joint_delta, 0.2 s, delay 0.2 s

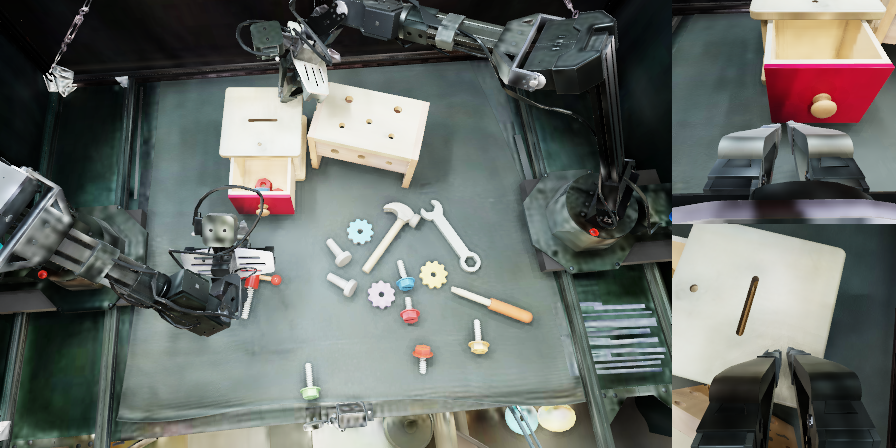R joints -34 35 -23 30 54 -56, 263 83 129, -10 57 -82, 99 17 0, 3. L joints -30 16 37 52 78 -147, 27 180 69, 85 -6 -52, -8 -100 0, 4. Camera -244 20 825, 33 -2 -94, -8 -100 0

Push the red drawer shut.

R501513505504491494499 L577479536557451514499
